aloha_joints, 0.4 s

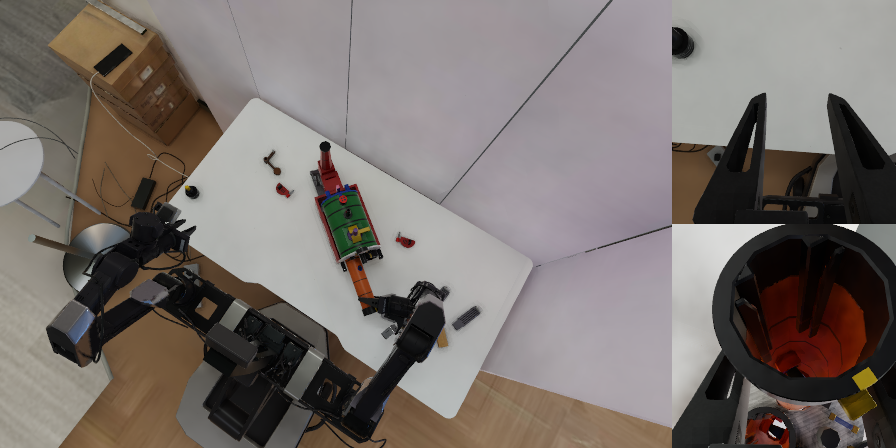R joints 0 144 -77 56 60 129, 293 -187 80, -27 86 -43, -38 31 87, 48. L joints 6 56 -44 36 -1 1, 182 342 268, 67 5 -74, 6 -100 -1, 34. Camera 165 -159 1323, 22 14 -97, 53 -85 0
[0.100, 0.972, -0.763, 0.620, -0.025, 0.018, 0.35, -0.004, 2.505, -1.350, 0.984, 1.040, 2.247, 0.49]

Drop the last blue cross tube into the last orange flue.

[0.100, 0.972, -0.763, 0.620, -0.025, 0.018, 0.36, 0.025, 2.515, -1.385, 0.966, 1.048, 2.292, 0.03]
